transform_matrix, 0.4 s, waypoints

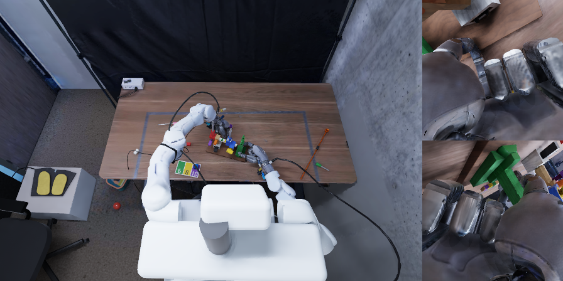R 465 -104 60, 32 81 -48, -93 37 0, 29, tips -52 -146 239, -48 -182 239, -25 -147 137, -3 -149 133, 15 -155 126. L 544 -24 24, -67 0 -74, 73 -16 -66, 0, tips -60 166 218, -65 171 223, -35 153 129, -16 156 127, 5 164 120. Camera -160 41 1321, 48 2 -88, -1 -100 -2
right matrix: -0.174 -0.930 0.323 0.465 -0.451 0.367 0.814 -0.104 -0.876 -0.004 -0.483 0.060; gripper: 0.029; thumb: -0.052 -0.146 0.239; index: -0.048 -0.182 0.239; middle: -0.025 -0.147 0.137; ring: -0.003 -0.149 0.133; little: 0.015 -0.155 0.126
left matrix: 0.118 0.734 -0.669 0.544 0.988 -0.157 0.002 -0.024 -0.104 -0.661 -0.743 0.024; gripper: 0.000; thumb: -0.060 0.166 0.218; index: -0.065 0.171 0.223; middle: -0.035 0.153 0.129; ring: -0.016 0.156 0.127; little: 0.005 0.164 0.120

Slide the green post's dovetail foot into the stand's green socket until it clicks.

right matrix: -0.159 -0.934 0.319 0.458 -0.463 0.356 0.812 -0.124 -0.872 -0.018 -0.489 0.060; gripper: 0.028; index: -0.048 -0.181 0.238
left matrix: 0.122 0.729 -0.674 0.541 0.987 -0.159 0.007 -0.023 -0.102 -0.666 -0.739 0.022
